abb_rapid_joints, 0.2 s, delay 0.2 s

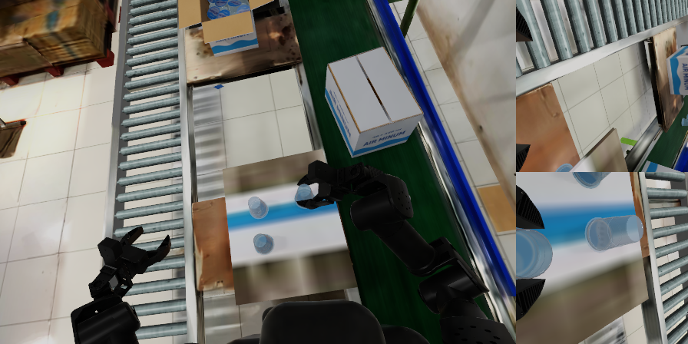R joints -23 -21 29 -120 25 59 82, 428 -20 169, 12 69 -71, 98 -18 -1, 52. L joints 27 27 46 -132 15 52 -54, 368 443 185, 76 -31 -56, -37 -93 1, 94. Camera 160 -2 1032, 38 12 -92, -9 -98 -16
T_ROB_R: MoveAbsJ [-23.1,-21.2,28.6,-120.1,24.6,58.9,82.5], vmax, fine, tool0;
T_ROB_R: g_MoveTo 51.7;
T_ROB_L: MoveAbsJ [26.9,26.8,46.3,-131.5,15.0,51.7,-53.8], vmax, fine, tool0;
T_ROB_L: g_MoveTo 94.4;

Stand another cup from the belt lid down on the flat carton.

T_ROB_R: MoveAbsJ [-25.0,-19.4,31.3,-118.5,26.0,58.1,83.1], vmax, fine, tool0;
T_ROB_R: g_MoveTo 23.2;
